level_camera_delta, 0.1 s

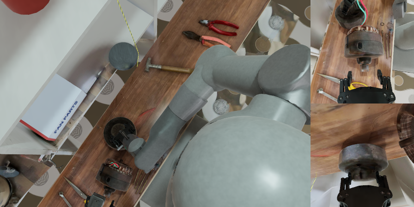R -136 1157 92, -37 87 32, -74 -7 -66, 58. L -189 1120 -157, 21 82 53, 93 0 -37, 66. Camera 1238, 0 98 17, 100 0 0

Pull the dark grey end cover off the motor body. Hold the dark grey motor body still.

R496505499509495501460 L501499499500500500501
